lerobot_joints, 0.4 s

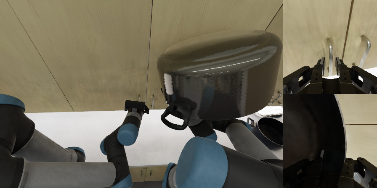R joints -206 -99 136 -287 -42 -204, 324 -96 725, 52 57 64, 41 48 -77, 17. L joints -254 -97 144 -180 -37 -41, 428 10 439, 88 -17 -44, -18 -98 1, 22. Camera -61 19 1074, 67 -3 -75, -2 -100 2
{"right_j1.pos": -205.7, "right_j2.pos": -99.4, "right_j3.pos": 135.6, "right_j4.pos": -287.1, "right_j5.pos": -42.3, "right_j6.pos": -204.1, "right_grip.pos": 20, "left_j1.pos": -253.8, "left_j2.pos": -96.7, "left_j3.pos": 143.9, "left_j4.pos": -179.8, "left_j5.pos": -37.1, "left_j6.pos": -41.2, "left_grip.pos": 26}

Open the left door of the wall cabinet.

{"right_j1.pos": -205.7, "right_j2.pos": -99.4, "right_j3.pos": 135.6, "right_j4.pos": -287.1, "right_j5.pos": -42.3, "right_j6.pos": -204.1, "right_grip.pos": 0, "left_j1.pos": -253.2, "left_j2.pos": -95.8, "left_j3.pos": 143.5, "left_j4.pos": -180.8, "left_j5.pos": -37.4, "left_j6.pos": -40.5, "left_grip.pos": 26}
